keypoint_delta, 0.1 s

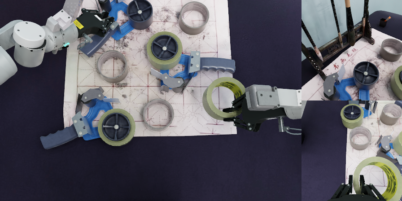R 176 690 108, -69 73 -2, -3 1 100, 14. L -129 747 389, 54 63 56, 72 0 -69, 14. Camera 828, -1 98 20, 100 1 0

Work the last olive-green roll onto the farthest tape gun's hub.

R461500555493494518494494490 L499504498502502495495502501
